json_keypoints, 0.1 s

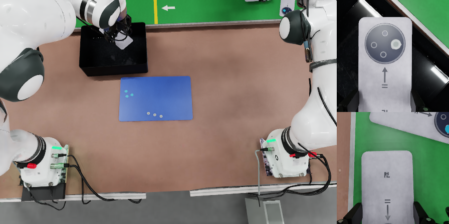R 797 -534 70, 1 -20 -98, -100 -5 0, 73. L 506 194 130, 8 11 -99, 70 -71 -3, 73. Camera -158 -8 1029, 31 -1 -95, -4 -100 0
{"right": {"points": [796.7, -509.5, 187.9, 844.0, -531.8, 70.2, 750.6, -536.3, 70.7]}, "left": {"points": [497.0, 181.1, 249.4, 538.9, 161.1, 129.3, 473.3, 227.6, 131.6]}}

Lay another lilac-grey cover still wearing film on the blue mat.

{"right": {"points": [794.3, -508.3, 218.9, 835.1, -530.6, 101.3, 755.1, -535.0, 101.7]}, "left": {"points": [511.4, 209.4, 254.5, 549.0, 188.1, 135.5, 500.1, 251.7, 135.8]}}
